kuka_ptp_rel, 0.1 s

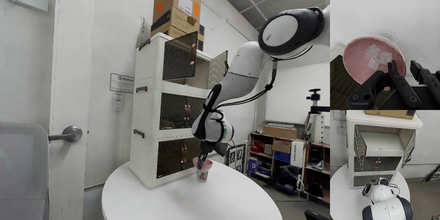R joints 16 43 -16 -116 38 171 -57, 639 -59 114, 29 -7 -95, -39 90 -18, 33. Camera 148 564 442, 82 -57 -2, -57 -82 7

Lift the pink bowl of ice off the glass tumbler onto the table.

PTP_REL {A1 -0.07, A2 -0.02, A3 0.13, A4 -0.05, A5 -0.05, A6 0.15, A7 0.04}
GRIP(30.6)
